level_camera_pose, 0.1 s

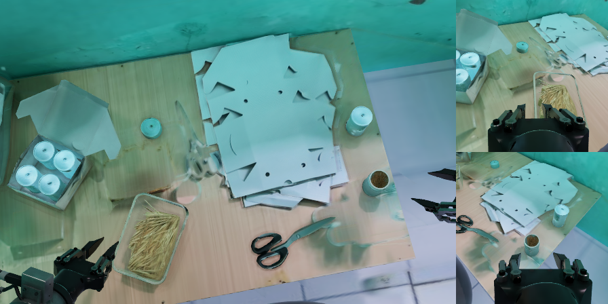R 362 994 253, -52 77 38, 60 0 80, 59. L -222 1032 155, 29 74 61, 95 -13 -29, 28. Camera 1128, 0 95 31, 100 0 0
R591749313448577538560500580059 L445758289529574561595487471028

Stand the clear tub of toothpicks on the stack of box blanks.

R592747313449576539560499580060 L445759289529575559595487471028
